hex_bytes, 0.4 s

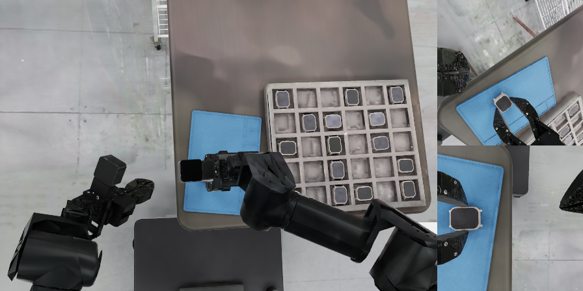R 110 974 43, -21 98 -1, -8 0 100, 38. L -39 926 12, 51 81 29, 78 -30 -54, 0. Camera 843, 14 98 12, 99 -14 0

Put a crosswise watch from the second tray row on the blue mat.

7F77FC8327EC7F0801761800800800800800800FFF
